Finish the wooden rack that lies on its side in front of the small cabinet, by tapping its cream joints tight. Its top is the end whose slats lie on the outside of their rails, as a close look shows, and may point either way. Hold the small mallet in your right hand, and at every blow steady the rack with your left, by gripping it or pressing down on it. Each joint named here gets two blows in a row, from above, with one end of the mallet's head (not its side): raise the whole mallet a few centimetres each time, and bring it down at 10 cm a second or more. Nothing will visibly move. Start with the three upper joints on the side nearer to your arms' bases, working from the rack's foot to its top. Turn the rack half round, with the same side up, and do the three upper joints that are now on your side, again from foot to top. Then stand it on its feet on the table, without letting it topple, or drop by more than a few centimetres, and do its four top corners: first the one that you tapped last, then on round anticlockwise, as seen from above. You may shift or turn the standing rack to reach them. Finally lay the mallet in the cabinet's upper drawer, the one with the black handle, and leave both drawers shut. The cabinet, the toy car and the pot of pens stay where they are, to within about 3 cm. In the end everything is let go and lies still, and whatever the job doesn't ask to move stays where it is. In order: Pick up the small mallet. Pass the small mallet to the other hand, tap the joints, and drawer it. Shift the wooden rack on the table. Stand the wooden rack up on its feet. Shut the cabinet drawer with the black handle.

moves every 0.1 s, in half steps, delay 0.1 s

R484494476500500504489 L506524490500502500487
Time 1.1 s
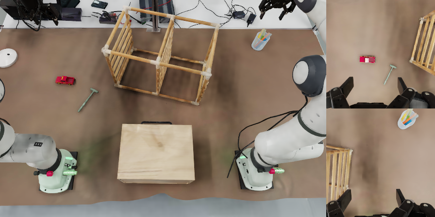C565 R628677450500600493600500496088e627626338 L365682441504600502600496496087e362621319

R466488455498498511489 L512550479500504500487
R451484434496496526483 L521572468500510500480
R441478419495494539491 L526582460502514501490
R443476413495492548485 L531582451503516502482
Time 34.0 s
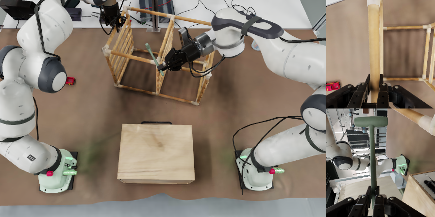C565 R496679378413526459527596503012e617620313 L437710463500600500597500476019e391645353

R526496487503500506490
R526496487503500506490
R521496489506500506490
R515496490506502506490
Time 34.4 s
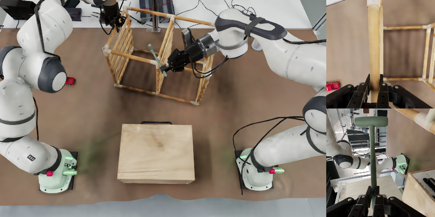C565 R499679377413525458526597503012e618619312 L437710463500600500597500476019e391645353

R511496490504500505490
R508496491504500505490
R507496492504500505490
R506496494504500505490
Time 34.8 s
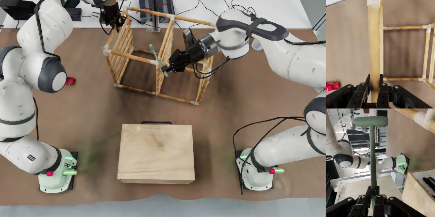C565 R500679377412525459526597503012e619619311 L437710463500600500597500476019e391645353

R505496496
R502496497
R498496496
R497498498
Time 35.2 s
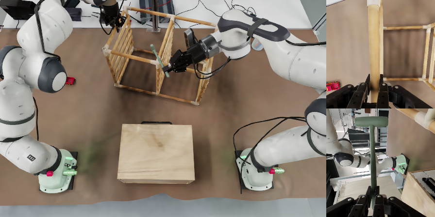C565 R501679376412524459524597505012e619619310 L437710463500600500597500476019e391645353

hold
hold
hold
hold
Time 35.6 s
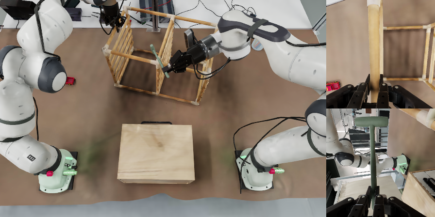C565 R501679376412524459524597505012e619619309 L437710463500600500597500476019e391645353

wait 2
R496500502
R496498502
R501528505493504496490
R509556508483506493490
R514582511477506488490
R517598515473508486490
R517602519470508487490
R501538514487504495490
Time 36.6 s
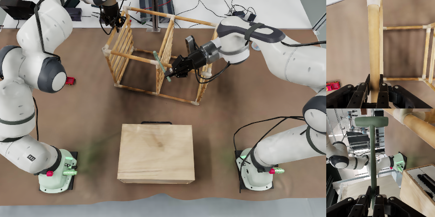C565 R503689376412524459528596496012e618619312 L437710463500600500597500476019e390645352

R486472508503500502490
R477426503519496504490
R472396497528494507490
R482444494515496502490
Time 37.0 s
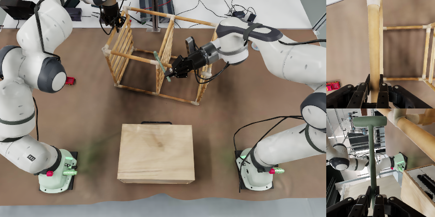C565 R502687377411522459525597496012e618620313 L437710463500600500597500476019e390645352

R498504496499500495490
R511564502484504488490
R518598508476506486490
R520610514472508484490
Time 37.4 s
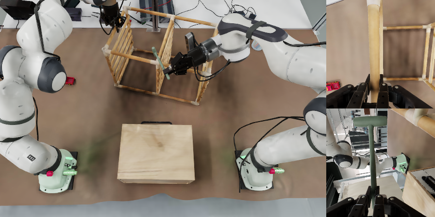C565 R502684376411522459525597498012e618619311 L437710463500600500597500476019e390645352

R505546515489504491490
R488478509505500499490
R517426494520496502490
R551396481528494507490
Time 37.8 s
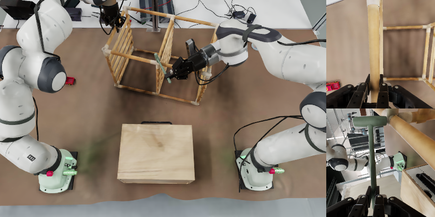C565 R503690377411521459526596493012e618620313 L437710463500600499597500476019e390645352

R584418473523494512490
R606452470516494512490
R601492474507494511490
R600514473503494511490
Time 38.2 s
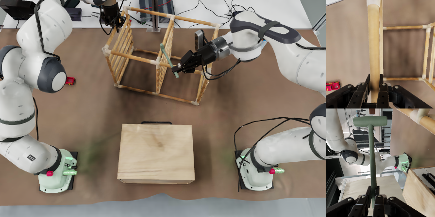C565 R512677375410519460519598504012e622619304 L437710463500600499597500476019e390645352

R598520472502494513490
R585518474502494513490
R590514474502494513490
R593510472501492514490
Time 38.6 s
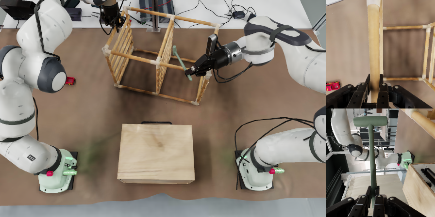C565 R526679373410511458510599504012e625619301 L437710463500600499597500476019e390645352

R585508474502492513490
R590508474502492513490
R592510473502492513490
R584508475502494513490
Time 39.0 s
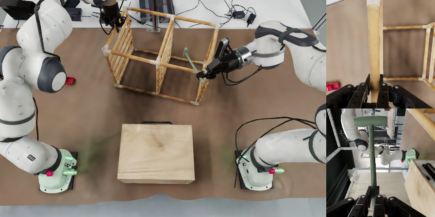C565 R538680370410503456501600504012e626619301 L437710463500600499597500476019e390645352

R589510476502494513490
R591510475501492514490
R583510477500492512490
R587512482499492513490
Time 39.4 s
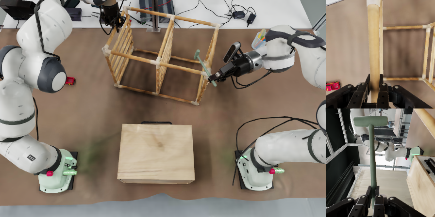C565 R551680367411496455493600505012e628619302 L437710463500600499597500476019e390645352

R590514481498492515490
R584514484499492513490
R573516487498492511490
R560514489499492509490
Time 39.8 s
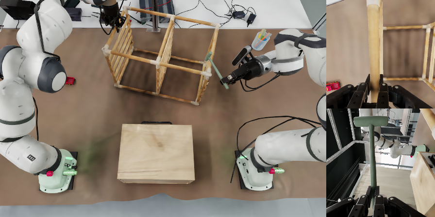C565 R562681365412489454485599505012e629619305 L437710463500600499597500476019e390645352

R540512491500492504490
R525510494499492502490
R516538496491492495490
R514566496484490488490
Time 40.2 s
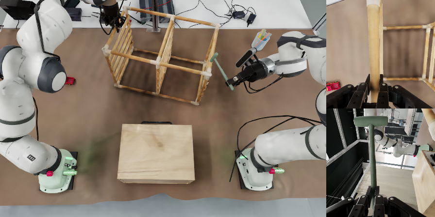C565 R567682364413485453481598505012e630619308 L437710463500600499597500476019e390645352

R513592498479490485490
R511608502475492483490
R509618505473492482490
R507554504490494489490
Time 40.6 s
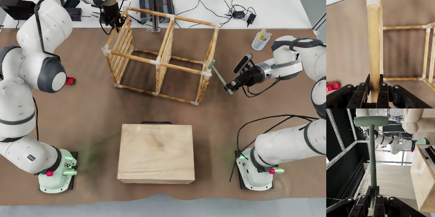C565 R568691363413484453485599494012e630619315 L437710462500600499597500476019e390645352

R506488501507496500490
R504432500523498504490
R504394500530500508490
R504440498516498500490
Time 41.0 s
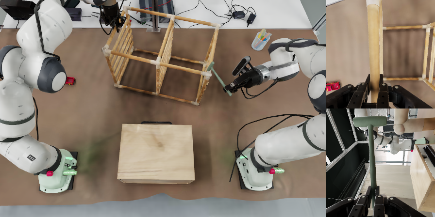C565 R568691364414483452483598495012e629620319 L437709462500600500597500475019e390645352

R505502496501496491490
R505556496483496485490
R505594499475494483490
R506614501470494480490
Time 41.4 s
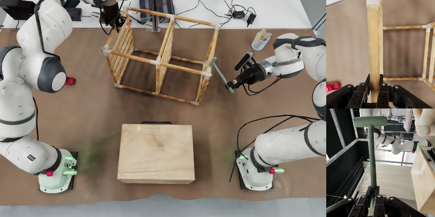C565 R568688363414484452483599499012e630619314 L437709462500600500597500475019e390645352

R505554503487496487490
R505490503504498498490
R503420502521498503490
R503370502530500508490
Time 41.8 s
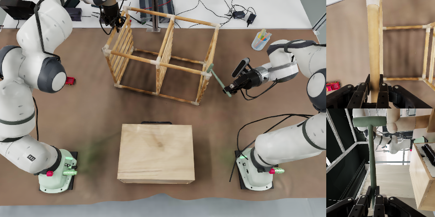C565 R568694363414482453484598492012e629620319 L437709462500600500597500475019e390645352

R504388500525500505490
R505426496514500499490
R504466493505500496490
R504488498
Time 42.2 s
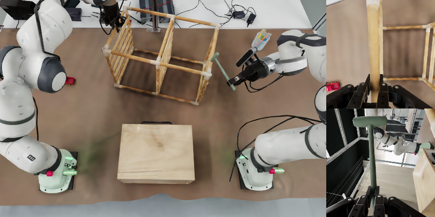C565 R569680364414485451480598506012e630619309 L437709462500600500597500475019e390645352

R502498501495498497490
R502500501493498496490
R502500501495498497490
hold
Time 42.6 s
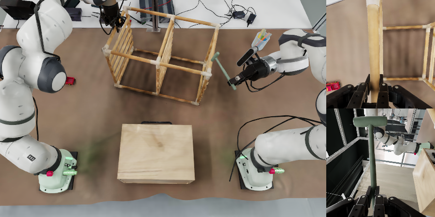C565 R569679363414486451481598505012e630619307 L437709462500600500597500475019e390645352

hold
hold
hold
L500486500
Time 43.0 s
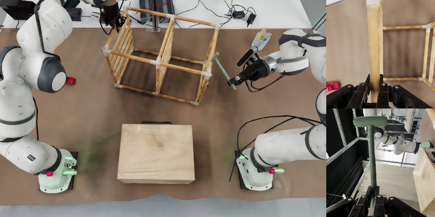C565 R569679363414486451481598504012e630619307 L437709462500600500597500475019e390644352

L500470500
L479470485500494500490
L457472470500490500490
L435474457500486500490
L418478447502484501490
L410480440502482501490
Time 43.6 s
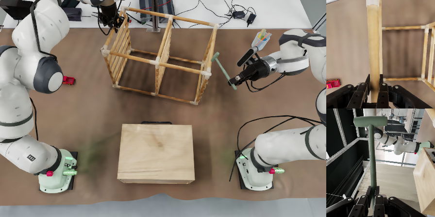C565 R569679363414485451481598503012e630619307 L434708460500600499598500478019e388641349

L409482437502482501490
L409484437503482502490
L409484437503484502490
L410488440505484503490
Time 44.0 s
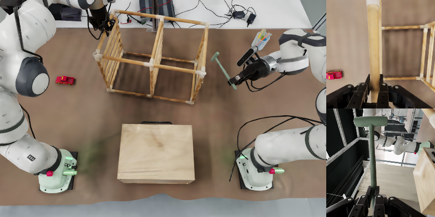C565 R569679364414485451481598504012e630619308 L424708452501600498599498485019e383633341

L409492442504484505490
L429502458506488506490
L450512475506492506490
L467508490506496506490
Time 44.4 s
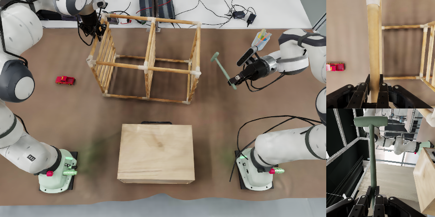C565 R569679364414485451481598504012e630619308 L415709445503600498600497491019e377627333

L475504499505498508490
L479500504505498508531
L481500505505498508531
L481500505504498509531
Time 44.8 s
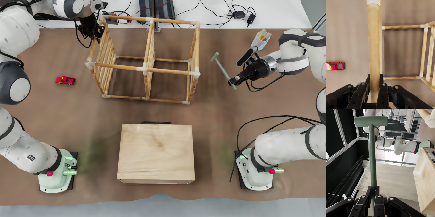C565 R569679363414486451481598504012e630619308 L414710443503600499600497492023e376626330

L481500505502498508523
L485498505503498506514
L494498503
L496500502
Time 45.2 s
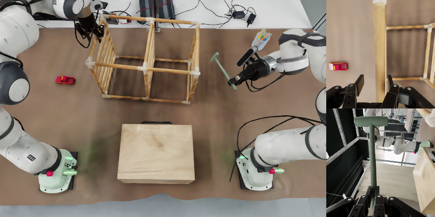C565 R569679363414486451481598504012e630619308 L411710444500600500600500492051e375625330

hold
hold
hold
hold
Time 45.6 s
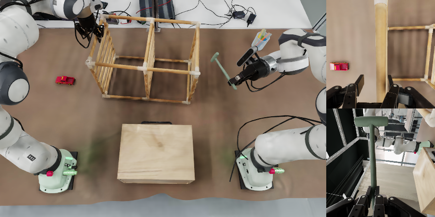C565 R569679363414486451481598504012e630619308 L411710444499600500600501492051e375625330

hold
hold
L514460499
L529420498499500497500
L553402497
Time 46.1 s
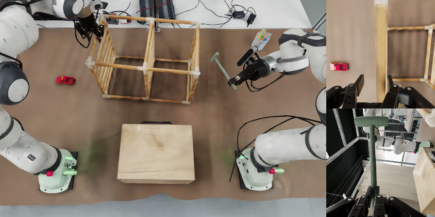C565 R569679363414486451481598504012e630619308 L412708444500600501600500492051e375625330

L571398491496500495500
L582420491494500494500
L588444489493500496500
L593464492491498495500
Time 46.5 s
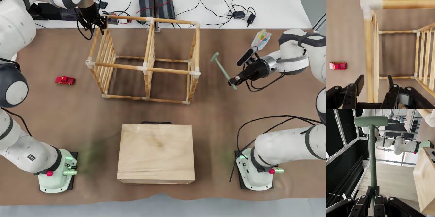C565 R569679363414486451481598504012e630619308 L420694443502600504600498492051e376625329

L598476495490498494500
L602486497490500494500
L603490498490500494500
L603494498491500495500
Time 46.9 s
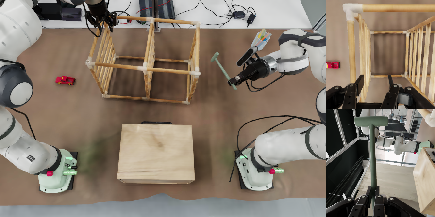C565 R569679363414486450481598504012e630619308 L433689442504600504600496493051e379626331

L604494497491500495500
L605498495491500495500
L605502495490500494500
L605506495490500494500
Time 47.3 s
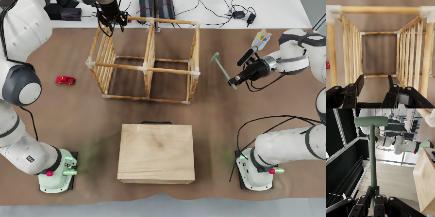C565 R569679363414486450481598504012e630619308 L446688441507600504600494493051e384629334

L604510497490500494500
L603516496491500495500
L604518494491500495500
L577516495490502497500
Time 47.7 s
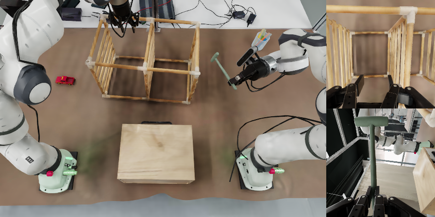C565 R569679363414486450481598504012e630619308 L460689441509600503599491493051e389633338

L570518495490502497500
L563518496490500497500
L561520494492500498500
L551518493492500498500
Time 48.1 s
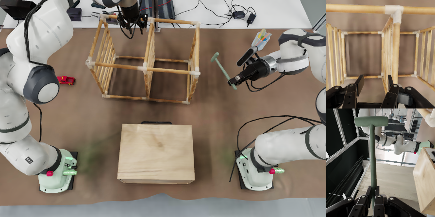C565 R569679363414486450481598504012e630619308 L469691441511599503599489493051e393637341

L545520491492502498500
L537522492492502498500
L535522493492502498500
L535522493494500499500
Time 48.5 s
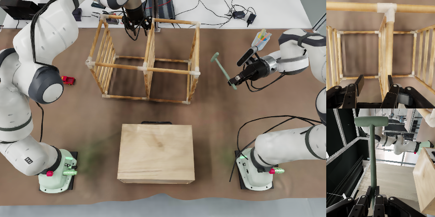C565 R569679363414486450481598504012e630619308 L473693440511599502599489493051e395639342

L534522494494500499500
L535522495
L534522497
L533520499
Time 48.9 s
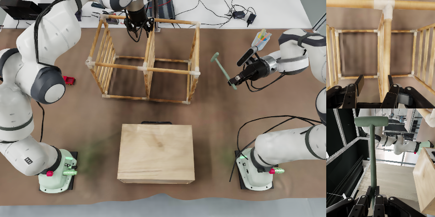C565 R569679363414486450481598504012e630619308 L475695439511599501599489493051e396640343

L529516498
L525512501
L522508502
L522508502
